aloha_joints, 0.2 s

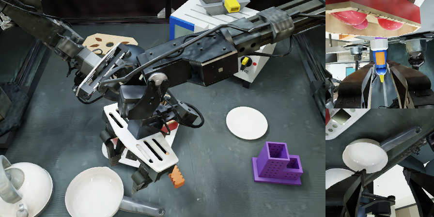R joints 18 34 -25 7 63 159, -212 80 112, -20 24 -95, -79 -62 1, 59. L joints 11 -3 52 66 -33 139, -39 61 128, -36 -79 -50, 90 -43 2, 17. Camera -425 2 559, 63 2 -77, 1 -100 -2
[0.185, -0.052, 0.911, 1.155, -0.584, 2.418, 0.27, 0.315, 0.597, -0.437, 0.124, 1.097, 2.767, 0.93]

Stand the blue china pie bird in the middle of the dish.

[0.188, -0.044, 0.906, 1.158, -0.593, 2.416, 0.06, 0.315, 0.597, -0.437, 0.124, 1.097, 2.767, 0.92]
